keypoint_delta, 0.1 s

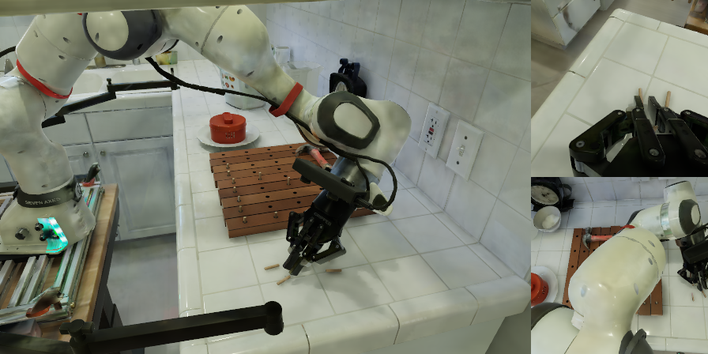R 50 474 464, -57 70 -44, -62 -1 78, 15. Camera 500, 0 52 86, 100 0 0

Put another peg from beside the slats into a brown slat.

R496501496496498504502498498
